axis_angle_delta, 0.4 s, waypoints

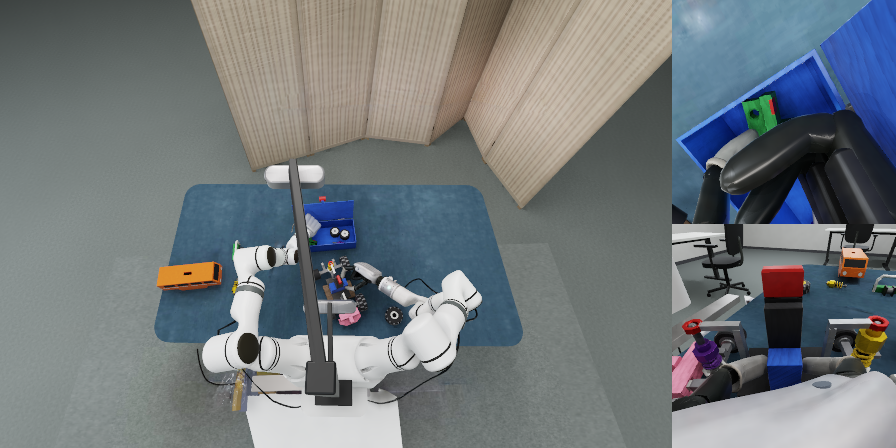R 295 -41 83, -34 89 -32, 94 35 0, 29, tips -2 93 126, -16 119 151, -14 79 81, -30 80 71, -46 83 61. L 524 112 34, -8 10 -99, 88 -47 -12, 48, tips 2 84 131, 20 129 150, 18 80 81, 34 81 71, 54 79 71. Camera -100 -13 1288, 48 0 -88, -2 -100 -1

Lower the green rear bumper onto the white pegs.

right position: -0.1 -0.1 -0.2; rotation: -0.83 0.47 0.31 0.5; gripper: 0.0; thumb: 0.0 0.0 0.0; index: 0.0 -0.1 0.0; little: 0.0 0.0 0.0
left position: -0.2 -0.1 -0.9; rotation: -0.39 -0.68 0.62 0.1; gripper: 0.3; thumb: -0.2 0.6 -0.7; index: 0.1 -0.9 -0.2; ring: 0.0 0.0 0.0; little: 0.0 0.0 0.0
